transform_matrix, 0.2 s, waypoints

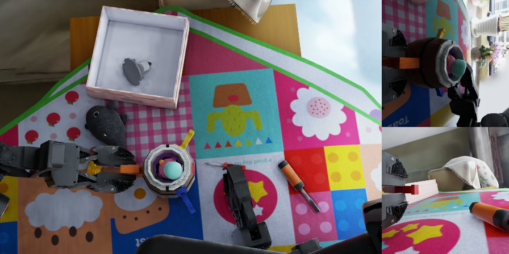R 292 -80 57, 98 16 -10, -12 14 -98, 11. L 313 126 66, -8 -88 -47, -100 8 1, 16. Camera 144 16 1115, 23 -2 -97, -9 -100 0
right matrix: 0.139 -0.123 0.983 0.292 -0.979 0.135 0.155 -0.080 -0.152 -0.983 -0.102 0.057; gripper: 0.011
left matrix: -0.033 -0.997 -0.077 0.313 -0.473 0.083 -0.877 0.126 0.880 0.007 -0.474 0.066; gripper: 0.016

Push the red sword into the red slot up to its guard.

right matrix: 0.191 -0.082 0.978 0.289 -0.977 0.080 0.197 -0.076 -0.095 -0.993 -0.065 0.059; gripper: 0.000
left matrix: -0.034 -0.997 -0.076 0.313 -0.472 0.083 -0.878 0.126 0.881 0.006 -0.473 0.066; gripper: 0.000
